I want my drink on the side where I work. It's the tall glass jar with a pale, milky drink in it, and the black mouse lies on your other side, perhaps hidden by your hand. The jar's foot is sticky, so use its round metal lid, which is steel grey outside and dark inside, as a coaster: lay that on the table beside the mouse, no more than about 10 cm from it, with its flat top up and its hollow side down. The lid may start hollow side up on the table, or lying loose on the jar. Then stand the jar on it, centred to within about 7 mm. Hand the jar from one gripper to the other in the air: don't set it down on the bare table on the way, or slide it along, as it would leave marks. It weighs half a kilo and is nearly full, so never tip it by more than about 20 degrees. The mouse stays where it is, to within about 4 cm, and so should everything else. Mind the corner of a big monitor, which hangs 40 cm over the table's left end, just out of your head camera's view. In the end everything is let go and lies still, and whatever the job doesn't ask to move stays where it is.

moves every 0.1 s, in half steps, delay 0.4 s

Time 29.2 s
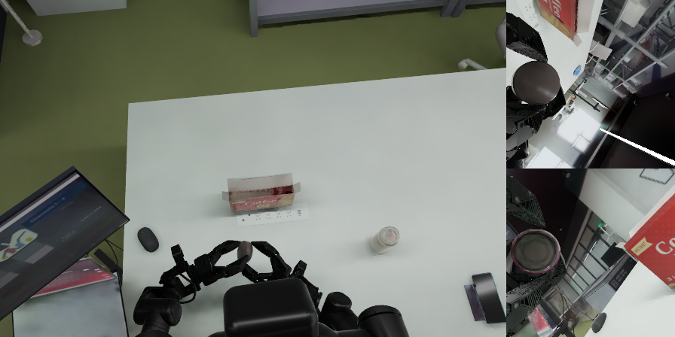C567 R484804311419490558453570446086e585766224 L492801311589495545533441427067e422765206

hold
R509504497
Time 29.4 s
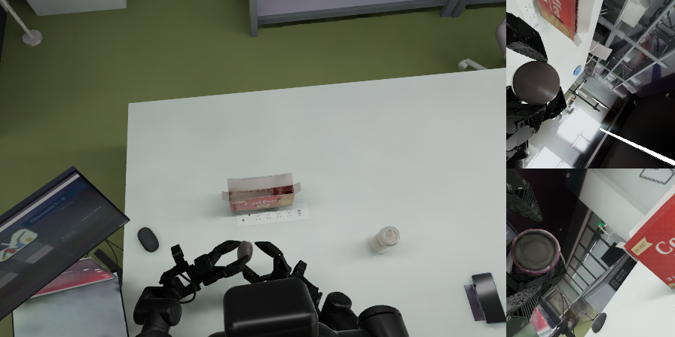C567 R484804311419490558453570446095e585766224 L492801311589495545533441427067e422765206

R517508495
R540520490 L498502502
R558528489 L496504501
R577540488502502486500 L478516509495490507490
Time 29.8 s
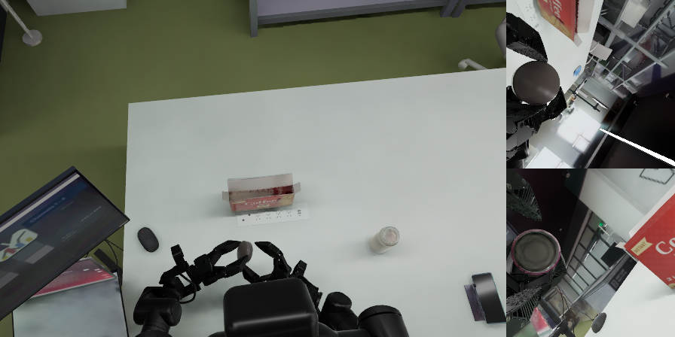C567 R484803311419490558453570446095e585766224 L492801311589495545533441427067e422765206

R587542489506502477500 L461526516490482513490
R597540491508504463500 L438542521485472520490
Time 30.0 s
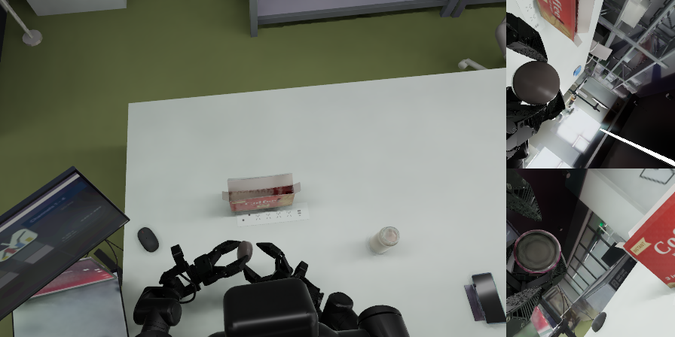C567 R486804310419490558452569446095e586766224 L492802311589495545533441427067e422765206

R598540493512506451500 L421556528480464525490
R599534491512506447500 L411564529478460527490
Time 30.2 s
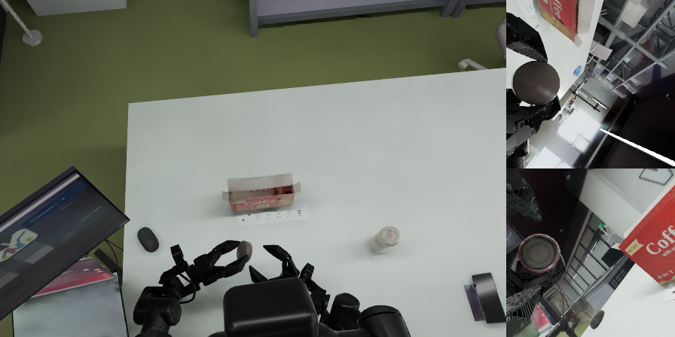C567 R493807309419491558454570446095e589764224 L491802311589497546535441428067e422765205

R599534491512506445500 L406564530478456527490
R599532491513506443500 L406564530479456529490
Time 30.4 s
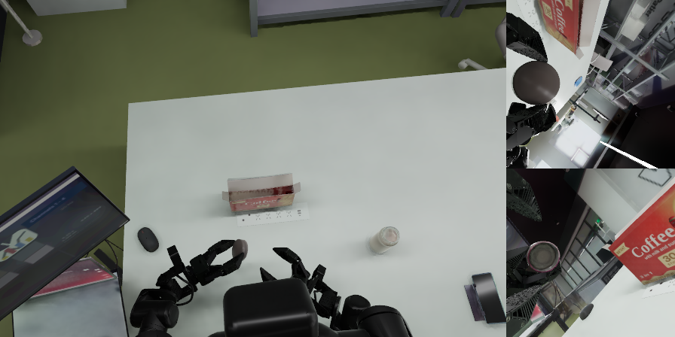C567 R502812308419498559461576449095e595761222 L486806314584504553545440434067e422764203

R597534489511508443500 L408564530479458529490
R595534488512508445500 L408562534478456527490
